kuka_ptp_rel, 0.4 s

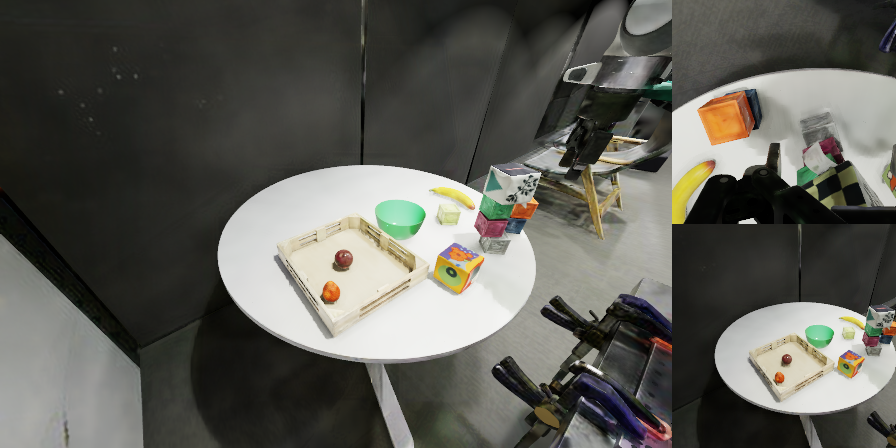R joints 0 -5 -31 -142 -1 139 -55, 407 -239 242, 4 2 -100, -43 90 0, 80. Camera 277 484 476, 69 -45 -57, -57 -82 -4

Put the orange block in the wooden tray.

PTP_REL {A1 -2.46, A2 12.22, A3 0.95, A4 8.91, A5 8.97, A6 0.34, A7 -14.23}
GRIP(80.3)
